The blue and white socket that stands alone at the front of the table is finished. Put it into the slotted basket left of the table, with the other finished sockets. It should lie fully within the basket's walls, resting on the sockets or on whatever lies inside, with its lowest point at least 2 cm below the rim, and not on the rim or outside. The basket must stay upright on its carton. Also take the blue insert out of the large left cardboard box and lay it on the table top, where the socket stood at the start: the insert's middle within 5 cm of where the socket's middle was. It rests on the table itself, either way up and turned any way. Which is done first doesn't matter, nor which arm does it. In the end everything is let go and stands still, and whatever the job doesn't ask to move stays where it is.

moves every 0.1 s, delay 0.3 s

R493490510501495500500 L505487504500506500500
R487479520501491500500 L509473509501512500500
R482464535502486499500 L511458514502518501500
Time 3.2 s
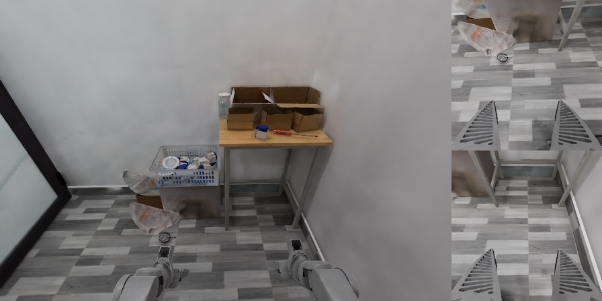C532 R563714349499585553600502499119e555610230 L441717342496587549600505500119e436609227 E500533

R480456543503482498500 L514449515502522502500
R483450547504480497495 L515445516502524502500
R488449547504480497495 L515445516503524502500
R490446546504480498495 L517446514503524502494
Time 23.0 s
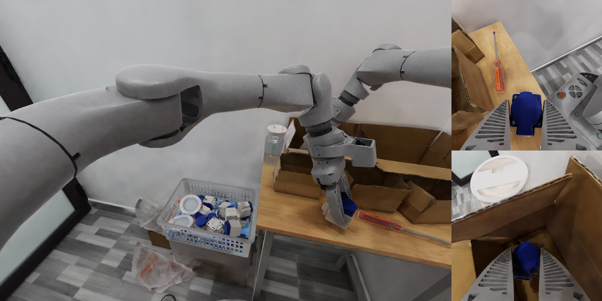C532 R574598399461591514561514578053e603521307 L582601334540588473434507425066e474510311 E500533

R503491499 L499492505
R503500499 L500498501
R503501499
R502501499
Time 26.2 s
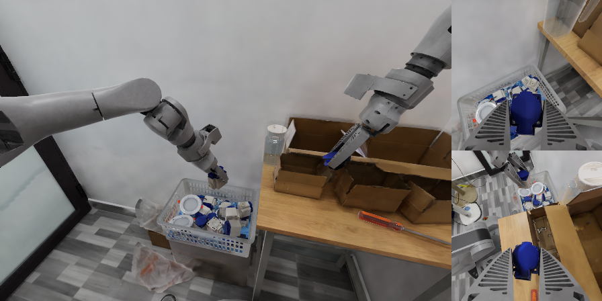C532 R575579348459591503546518587053e628505270 L488621387530586541580501439066e406523303 E500533

R499515486502496501500 L489554533498475499500
R499520488501496501500 L493559528498475499500
R499523489500497501500 L495562523498475499500
R499526491 L501567512498479499500
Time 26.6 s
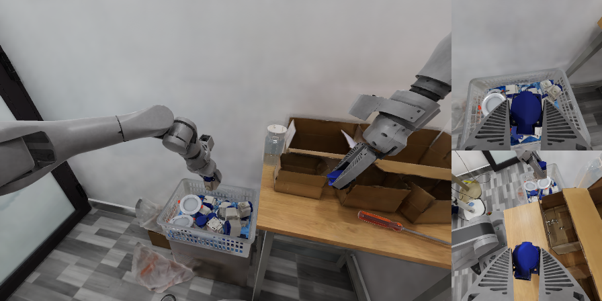C532 R576588339458591500543520588053e631510263 L481639401516586548596499471066e414534308 E500533

R499527493500498501500 L504570505498483499500
R498523496e501507497 L504560501499489500500
R499520498 L504548499500493500500
R499509500 L503526499500497500500
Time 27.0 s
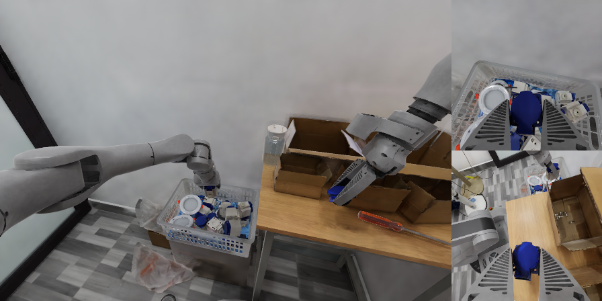C532 R577598335458591498540521589053e632515260 L479663407502587549600497502066e427546313 E500533

R499502501 L502511499
hold
hold
hold
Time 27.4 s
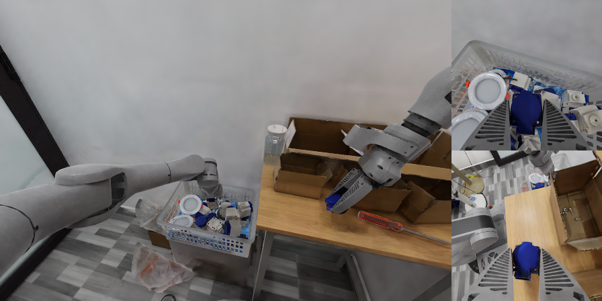C532 R577603335457590498540521589053e633517259 L480675407499588548600497508066e435554313 E500533

hold
hold
hold
hold
hold
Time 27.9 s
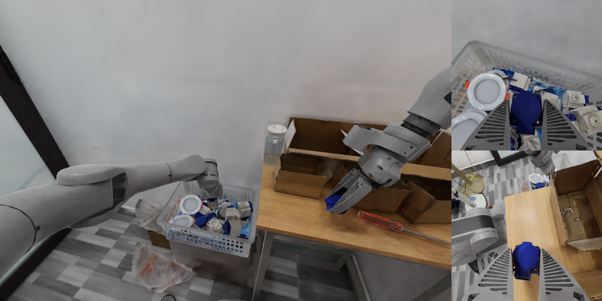C532 R576603335457590497539521589053e633517259 L480675407499588548600497508066e436554313 E500533

R499504500 L499503497
R499509500500499500500 L499506495
R498515500 L498515492
R498519500 L498522491501500500500
R499518499 L498526493
R499515499 L499527496
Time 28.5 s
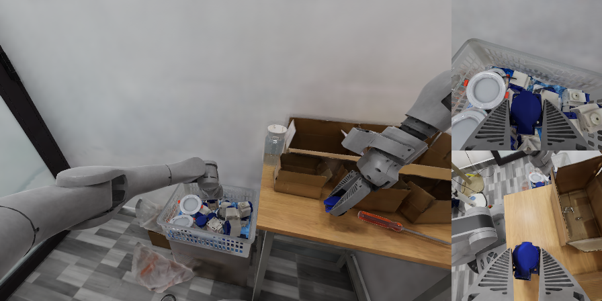C532 R576607335457590497538521590053e633518260 L480677405499587549600497508066e436556313 E500533

R500512499 L500521499
R500510499 L501517499
R500507500 L501511500
R500505500 L501508500
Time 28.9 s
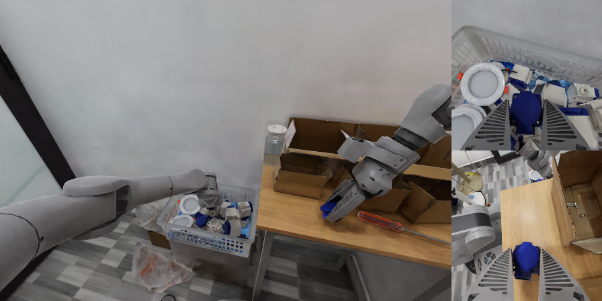C532 R576613335457590497538521590053e633520260 L480687404499587549600497508066e438560312 E500533

L501503500
hold
hold
hold
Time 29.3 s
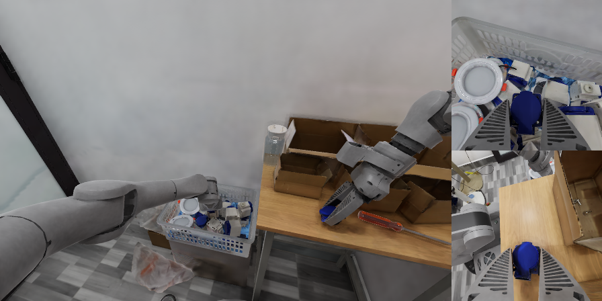C532 R576615334457590497538521590053e633521260 L480691403499587549600497508066e441562311 E500533

hold
R500500501500500500520 L499500501500500500514
R500500501500500500520 L499500501500500500514
R500499500500500500513 L499500500500500500510
hold
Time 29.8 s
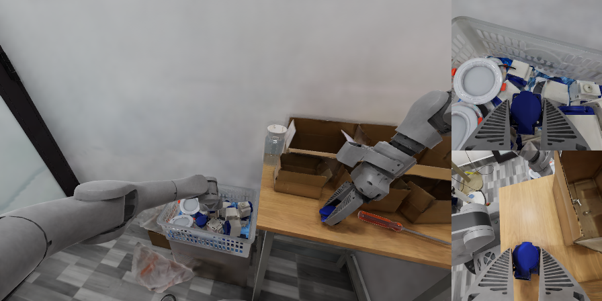C532 R576615335457590497538521590059e633521260 L480691404499587549600497508069e441562311 E500533

hold
hold
hold
R502491500 L500488497
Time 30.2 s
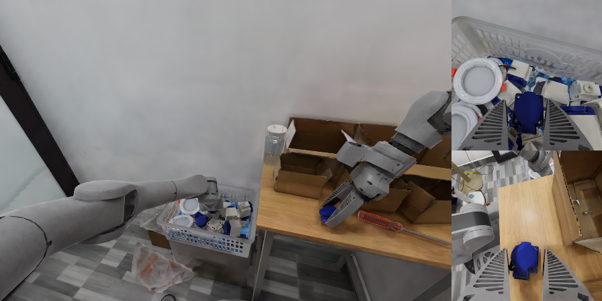C532 R576615335457590497538521590071e633520260 L480691404499587549600497508078e439561311 E500533

R504482500 L500476494
R509469501 L501456491
R511460502 L500443488
R512458504 L500439488
R512461503 L499442488
R508477502 L499466492
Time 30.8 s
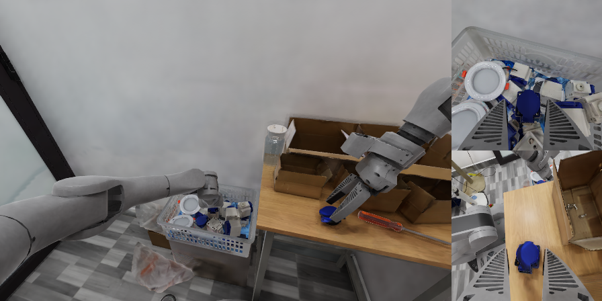C532 R578604334456590496538522590071e633518260 L480676399499587549600498507078e431557311 E500533

R504492502 L500488498
R502500500
L501499498
L501500498
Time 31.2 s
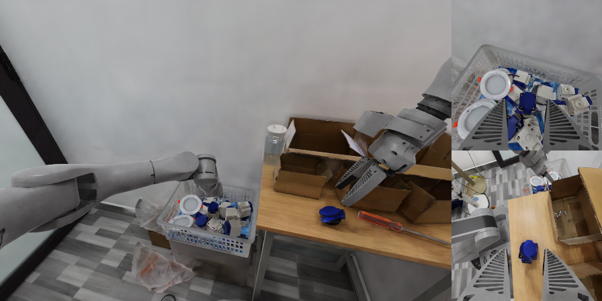C532 R580594335457590497538521590071e633514259 L480662397499587550600497508078e421551310 E500533

L502500498
hold
hold
hold
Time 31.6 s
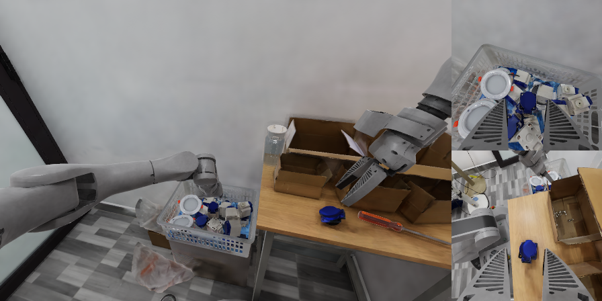C532 R580594335457590497538521590071e633514259 L480662396499587549600497508078e421551310 E500533

hold
hold
hold
hold
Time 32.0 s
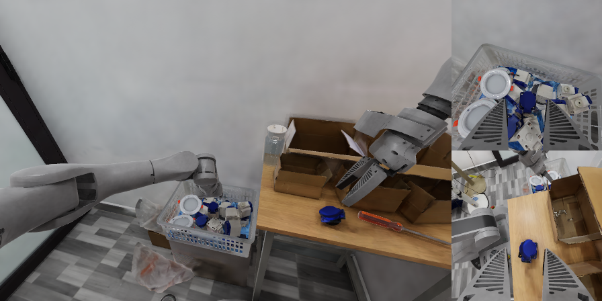C532 R580594335457590497538521590071e633514259 L480662396499587549600497508078e421551310 E500533

hold
hold
hold
hold
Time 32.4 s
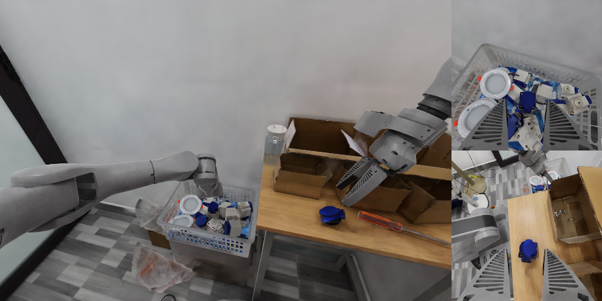C532 R581594335457590497538521590071e633514259 L480662396499587549600497508078e421551310 E500533

hold
hold
hold
hold
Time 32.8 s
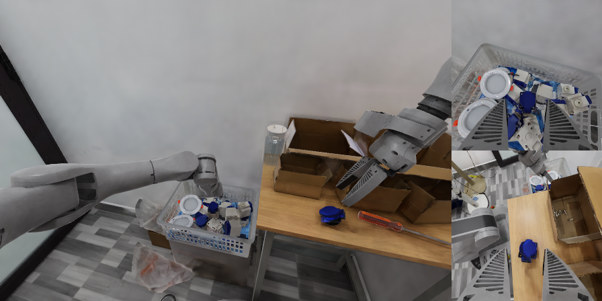C532 R581594335457590497538521590071e633514259 L480662396499587549600497508078e421551310 E500533

done
